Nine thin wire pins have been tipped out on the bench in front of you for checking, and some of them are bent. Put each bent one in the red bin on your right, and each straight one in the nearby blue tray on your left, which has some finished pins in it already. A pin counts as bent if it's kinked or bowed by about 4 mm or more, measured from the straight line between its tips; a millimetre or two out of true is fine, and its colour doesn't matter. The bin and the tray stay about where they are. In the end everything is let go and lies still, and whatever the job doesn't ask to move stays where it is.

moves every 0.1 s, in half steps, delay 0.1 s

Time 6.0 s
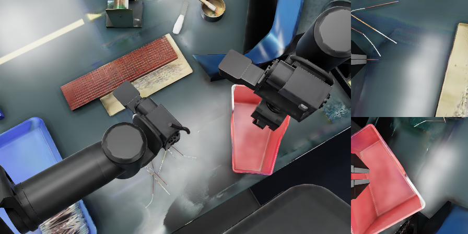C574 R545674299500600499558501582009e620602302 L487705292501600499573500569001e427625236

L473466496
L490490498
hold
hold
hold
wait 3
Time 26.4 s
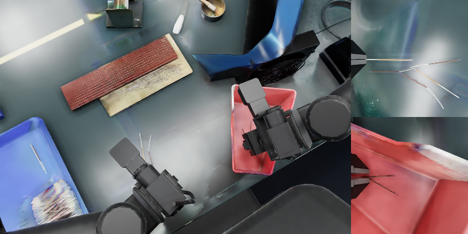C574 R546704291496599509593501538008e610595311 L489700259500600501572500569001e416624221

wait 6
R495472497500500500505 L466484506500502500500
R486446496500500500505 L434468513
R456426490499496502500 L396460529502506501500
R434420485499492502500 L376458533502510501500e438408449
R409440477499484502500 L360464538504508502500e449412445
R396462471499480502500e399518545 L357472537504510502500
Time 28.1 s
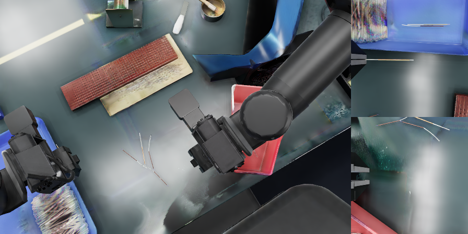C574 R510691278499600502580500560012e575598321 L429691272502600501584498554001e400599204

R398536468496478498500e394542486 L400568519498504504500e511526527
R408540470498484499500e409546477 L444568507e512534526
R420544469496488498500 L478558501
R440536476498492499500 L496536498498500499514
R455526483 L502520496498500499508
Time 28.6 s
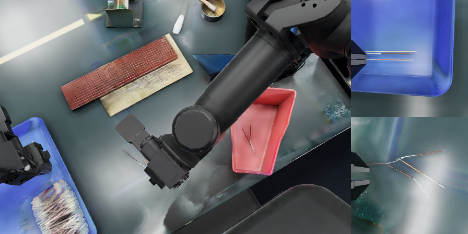C574 R490701271500600500571500570012e553606318 L415704275500600501585500553004e401602208

R476512489 L504510497
R490502493e500514496 L504506497
R496498498e507512499 L504506497
L504506497
L504506497
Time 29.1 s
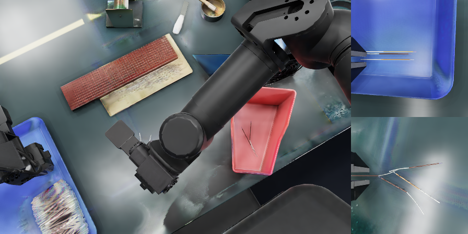C574 R487703270500600500571500571012e549609315 L415705275500600500585500553008e402603209

L502504496
hold
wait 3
R500514500
R500526500
R503528495
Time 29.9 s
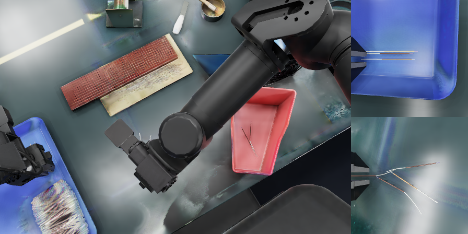C574 R486704271500600500571500570012e549610315 L415705274500600500585500553008e402603209

R504524495
R503516495e510522493
R502512496e511522494
R502506496498502499495
R503504499498502499495
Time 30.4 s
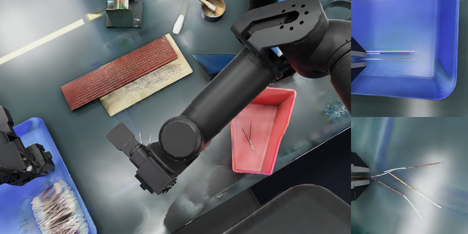C574 R486708270500600500571500571012e549614314 L415705274500600500585500553008e402603209

R503504499500500500495
R503504499500500500495
R504504497498500499495
R504504497
R504490497e511506501
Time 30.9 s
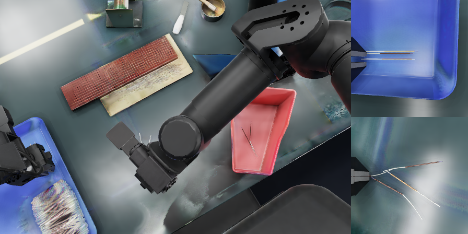C574 R486708270500600500571500570001e550614314 L415705274500600500585500553008e402603209

R504476497e514502502
R513458501499500502507
R523448508
R515466511
R502486505
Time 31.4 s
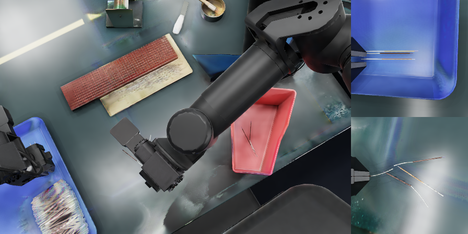C574 R490701271500600499571500570001e555612316 L415705274500600500585500553008e402603209

hold
hold
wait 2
R530476512502512501500 L512474503500504500500
R559456521504524502500 L523446507500506500500
R594446531505540504500 L556436522503512499500
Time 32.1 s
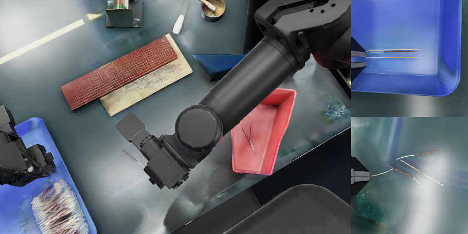C574 R494697273500600501575500566001e562611317 L417703274500600499586500552008e402602209

R614444534505552504500 L582440532503516499500
R633458532505560504500 L605462536503520499500
R639470530505562503500 L608478538502522501500
R644500528503558499500 L613496533502524501500e525532554
R638522531503552499500 L614506531501522498500e533540557
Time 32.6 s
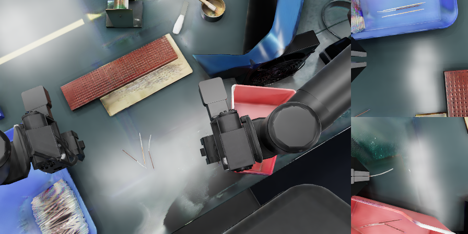C574 R527686285497600510599501516001e599606313 L442693281499600500593501536008e405602218

R615558523501534498500 L614518529499520497500
R588586515499518497500 L611522532501520498500
R555580506499506497500 L597530528502516501500
R530562501 L589536522500512500500
R511536496499500497514 L568532516498506499500
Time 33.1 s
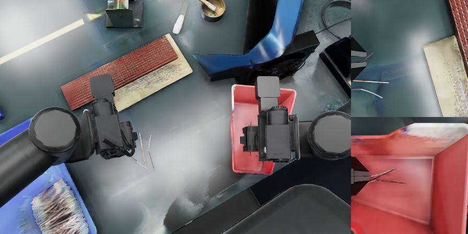C574 R545700290499599511600501499001e616604305 L466699288500600501598499522008e414610231

R505518494499500497508 L548526511e534532522
R501506494498500499505 L522514506e517522506
R502504496 L510504502
R502504496 L499498506
L500498504
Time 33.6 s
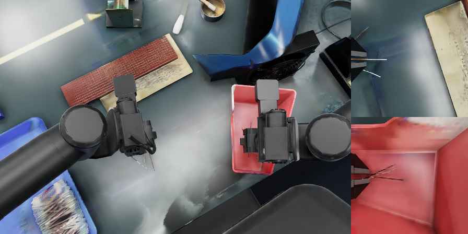C574 R546704290500599511600500498009e615606305 L475703289501600500598499520008e420615236

L500498504
L500498504
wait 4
L500512500
L500524500
L504528497
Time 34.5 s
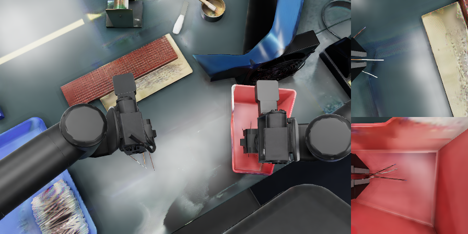C574 R546704289500599510600500499009e615606305 L474704290500600500598499520008e420616236

L503524495
L502516496
L500512496
L502508496500500500495
L502506496500500500495
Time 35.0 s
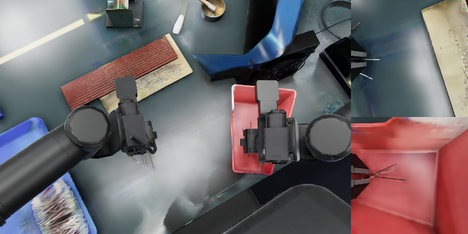C574 R546704289500599510600500499009e615606305 L474708290500600500598500520005e421617237

L502504496500500500495
L502504496
L502504496
L502504496
L502502496498500499507
L502502496
L502490496
L502476496
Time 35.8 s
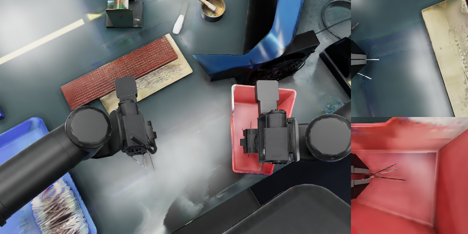C574 R546704289500599510600500499009e615606305 L475708290501600500598499520001e421617236

L486456493
L468444494
L474462499
L489484504
L499494502
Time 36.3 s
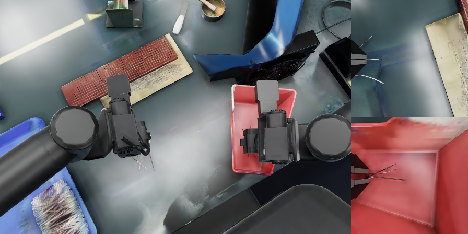C574 R546704289500599510600500499009e615606305 L472701288501600500598499520001e417614234

L496496503
L496496503
L497498501
hold
hold
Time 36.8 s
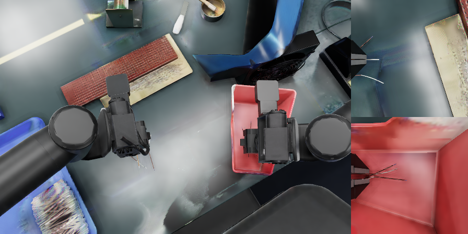C574 R546704289500599510600500499009e614606305 L472700288501600500598499520001e416613233

hold
R489466499500500500505 L465486499500496500500
R480434500500500500505 L429474495500492500500
R440418501501496503500 L388470494502482501500
R408418499499490502500 L370472490502478501500
R376446495496484505500 L356482487502474501500
R367474497496482505500 L357490490500474500500
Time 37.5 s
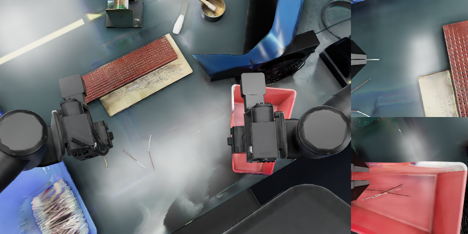C574 R534690287501600507600499504013e606606310 L448694286501600500595499532001e408607223

R367500497496480503500 L355504489500474500500e481496451
R366512494496478503500 L357512490502474501500e487504461
R370528494496480500500 L372534486500478500500
R372536495496482500500 L385548486497484501500
R384542498497486501500 L424550488497490501500
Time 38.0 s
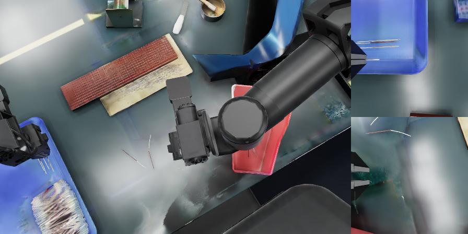C574 R501693284500600502598500522013e576612317 L413697284500600501586499551001e403605213

R397546498497488501500 L462548491
R425540496 L490534493498502499514
R446530497 L498520495498502499508
R474514499 L504510497
R491502500 L504508495
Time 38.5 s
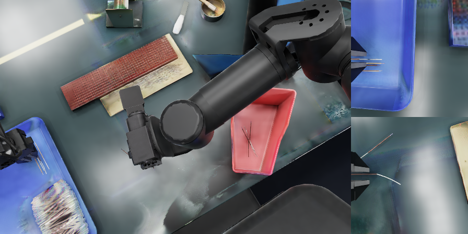C574 R481702283500600500596500529013e556617314 L404704283500600501585499553009e405607215

L504506495
L504506495
L504506495
L504504497
L503502499
hold
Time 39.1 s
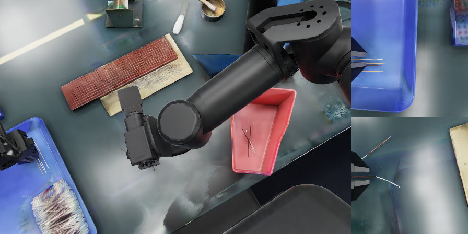C574 R481703283499600500596501529013e555617313 L405705282500600501585499553008e405607215

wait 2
R502514501
R502528501501498498500
R504530497
R504524497
R503516499
R503512499
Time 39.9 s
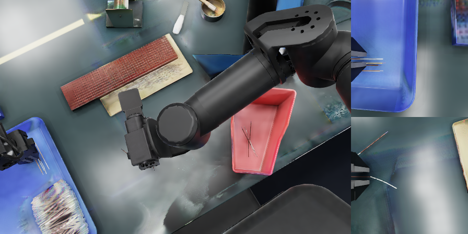C574 R481708283500600500596500529013e554619312 L405705282500600501585499553008e405607216

R501506498500498500495
R501504498500500500495
R501504498500500500495
R501504498500500500495e494492504
R504502497500500500495e494490504
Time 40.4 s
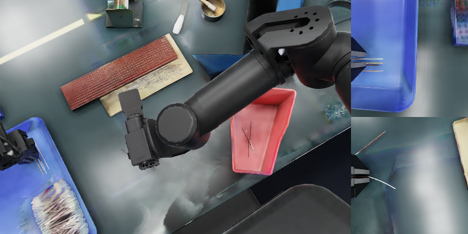C574 R480708283500600500596500529004e554619312 L405705282500600501585499553008e405607216

R503502499
R504490500
R503476499
R514456504
R522444510499500502507
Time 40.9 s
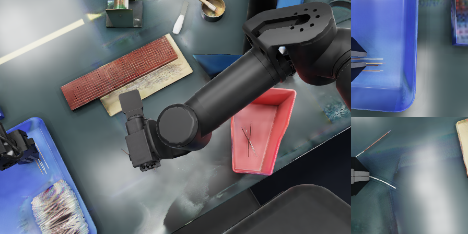C574 R482706282501600500595499530001e554617313 L405705282500600501585499553008e405607216

R515462509
R502484505
R497494501
R496496503
R496496503
R499496502
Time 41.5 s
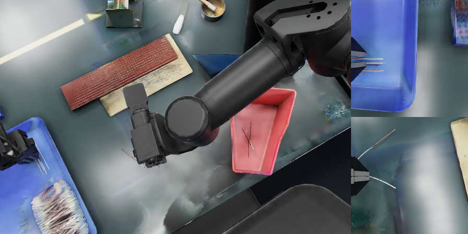C574 R484700283500600500595500530001e558614315 L405705282500600501585499553008e405607215

hold
hold
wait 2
R528478506502500501500 L515480501500496500505
R557454511506498501500 L529458500500494500505
R588440519510496502500 L555452501502490501500
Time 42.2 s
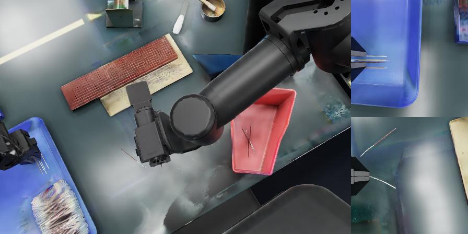C574 R488697284500600501595500530001e563612317 L408703282500600500584500554010e404607214

R607434521511494505500 L575454504502486501500
R621440524512496503500 L595472500501486498500
R624446523512496503500 L596484499501484498500
R629468523512494503500 L597494495501482498500
R634482525514494504500 L599498496501482498500e512534497
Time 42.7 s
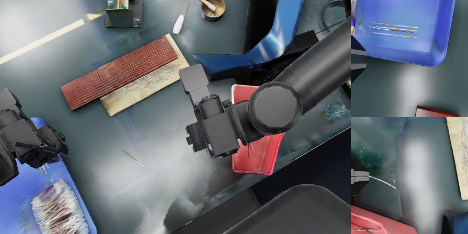C574 R516682291495599512594501534001e592601317 L428695282500600500576500565012e404608210

R629520521510496502500 L601504497501484498500
R621550519508498502500 L605508498501484498500
R593582513 L601514497498484499500
R568604505 L601518497498486499500
R538586500 L590524496500490500500
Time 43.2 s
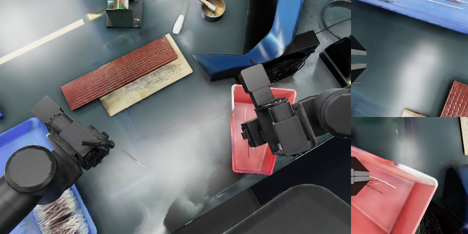C574 R544695297491598520593501537001e620596304 L455698282499600501563500577012e409618213

R522562495 L587528494499494497500
R506532496498498499514e494520499 L562524494e523516531
R504518495498500499508e500514496 L544520496e515504529
R500506500500500500505 L515508501
hold
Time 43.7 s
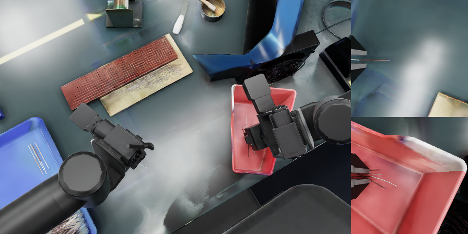C574 R547704297492598519593500537009e619600304 L470703281501600500562499579012e415624220

L494498504
L494498504
L494498504
L496500503
hold
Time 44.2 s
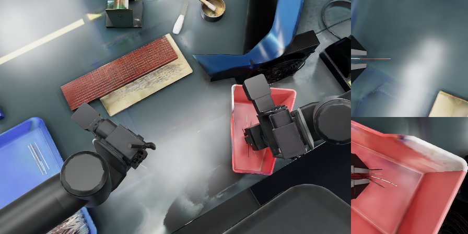C574 R547704297492598519593500537009e619600303 L470703281501600500562499579012e415624220

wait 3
R500468500 L500514500
R500436500 L500526500500498500500
R496402505 L502528496
R495384506 L503524495
R494406508503502504521 L504516497e501492512
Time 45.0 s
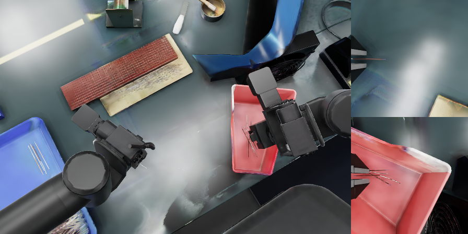C574 R547690296493598518593499538009e624595300 L469707282500600500560499580012e416624220

R493434510505502504521 L504512497e500488513
R498468504502500501515 L500504500501502503495
R498488504502500501505 L501504498499500502495
L501504498500500500495
L502504496
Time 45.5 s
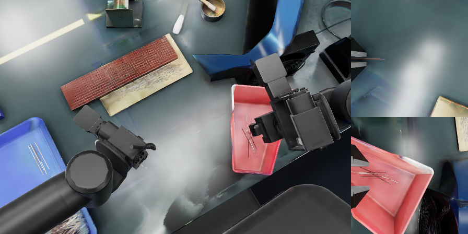C574 R546679296492598519593500538029e629591295 L469708282500600501560500580007e416623222

L502504496
L500504496
L500504496
L502504496
L502504496500500500496
L502504496
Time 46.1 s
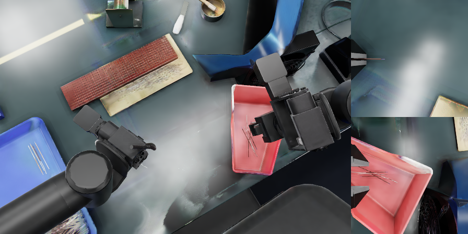C574 R546679297492598519593500537029e629591295 L469708282500600501560499580002e416623222

L500504496
L500504496
L500490496e494484508
L500476496498500499507e489478508
L485456495
L472446494
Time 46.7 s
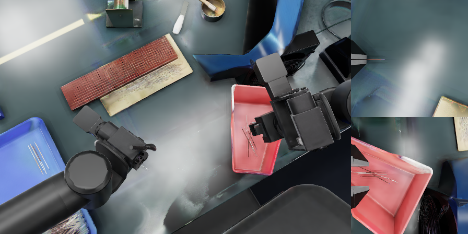C574 R546679297492598519593500537029e629591295 L469705280500600499561500580001e414621223

L478464499
L494484504
L501494503
L499494502
L499494502
L499494502
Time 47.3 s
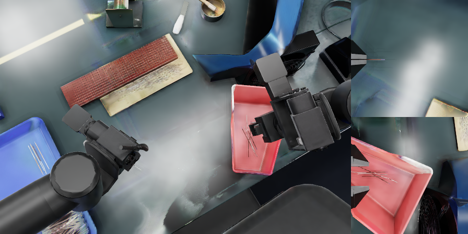C574 R546679297492598519593500537029e629591295 L466701280500600500560500580001e411618220

L499496502
hold
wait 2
L467486500500506500500
L434474500500510500500
L391470506504512502500
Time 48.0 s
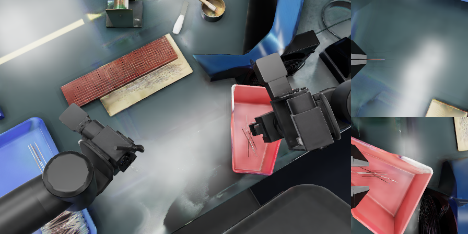C574 R546679297492598519593500537029e629591295 L460698279501600499564500577001e409614217

L373474507504518502500
L359482504501520503500
L359490504501522503500
L358504502499522502500
L358514502499522502500
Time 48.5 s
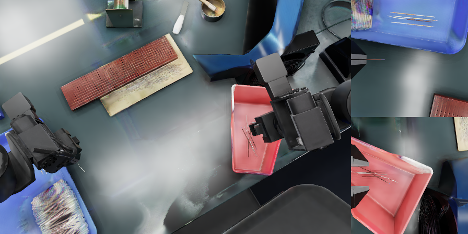C574 R546679297492598519593500537029e629591295 L428694280501600501579499561001e402604210

L372530500501516503500
L385544499499512502500e509514522
L430548498497506501500e511524523
L464546501
L492532498500500500514
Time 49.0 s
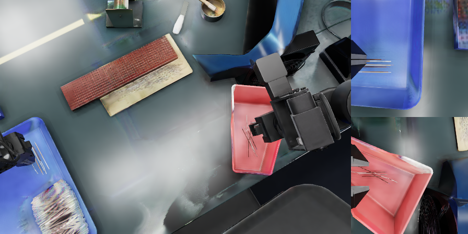C574 R546679297492598519593500537029e629591295 L404703280500600501585499553001e403603213

L499518497500500500508
L504510497
L502506496
L502506496
L501506498
